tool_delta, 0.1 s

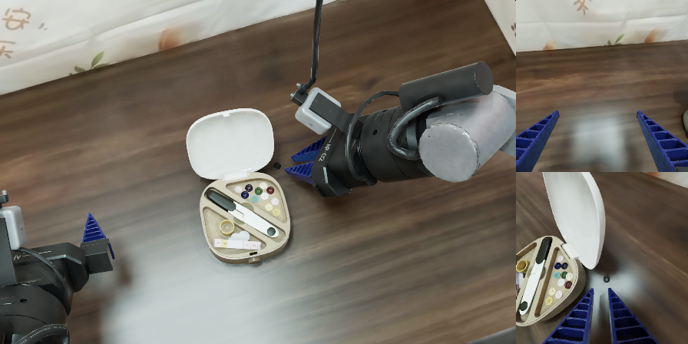R 50 840 329, -69 71 17, 41 18 90, 21. L -260 766 217, -13 57 81, 99 -2 17, 103. Camera 881, 0 94 35, 100 0 0

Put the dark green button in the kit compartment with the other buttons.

R499502508500495487501
